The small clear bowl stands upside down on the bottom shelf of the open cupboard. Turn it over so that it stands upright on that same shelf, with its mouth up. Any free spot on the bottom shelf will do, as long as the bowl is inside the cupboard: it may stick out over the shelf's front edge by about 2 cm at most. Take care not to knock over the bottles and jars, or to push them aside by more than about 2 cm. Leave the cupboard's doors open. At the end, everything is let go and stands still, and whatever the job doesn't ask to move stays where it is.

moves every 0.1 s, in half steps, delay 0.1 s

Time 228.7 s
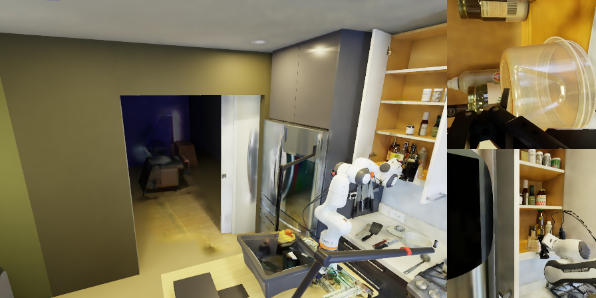C515 R862650652590523538479597492089e707628587

R514504503
R514504503
R514504503
R514504503
R514504503
R514504503
R514504503
R514504503
R514504503
R514504503
R514504503
R514504503
R512504503
R510504501
R506502502
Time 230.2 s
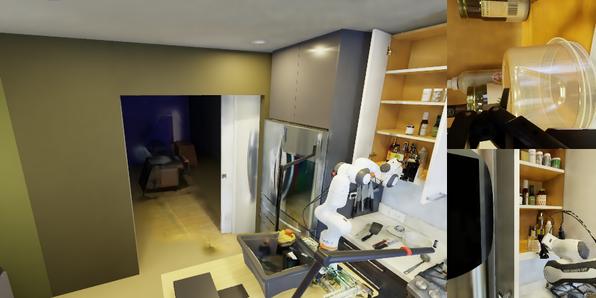C515 R863650653590523538479597491089e708629588

R506502502
R506502502
R506502502502502500460
R504502502502502500460
R504504502502500502460
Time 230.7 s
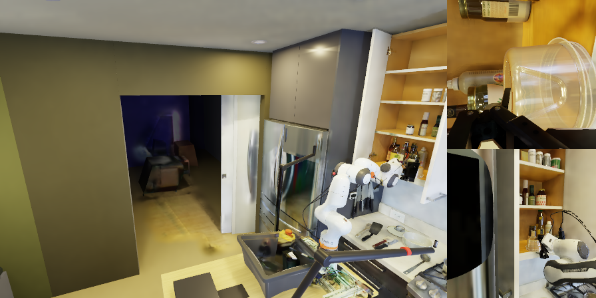C515 R863649652590522537480597490085e708629588

R504508502502500502460
R504508502502500502460
R504508502502500502460
R504508502
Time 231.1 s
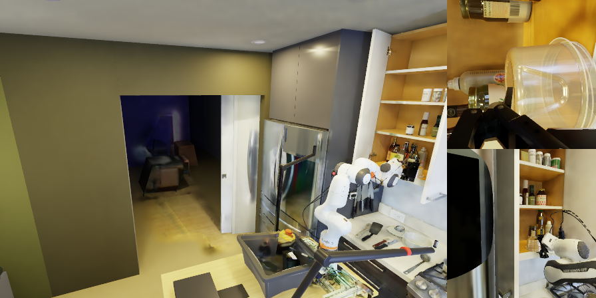C515 R863649652590522537480598490082e708629588

R504508502
R504508502
R504508502
R504488502500500506490
R504466502500500508490
R504442502493500522490
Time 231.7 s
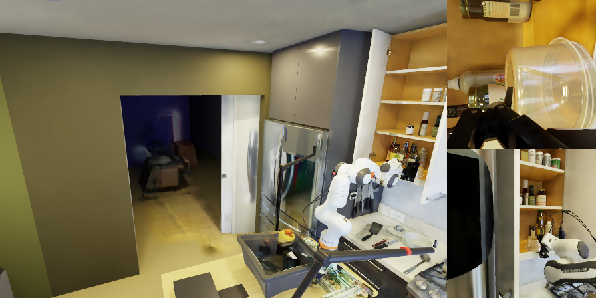C515 R863649652590523537479597490082e707629587

R502418502488502535490
R500408502486502543490
R496402500484502543490
R494414500530522542490
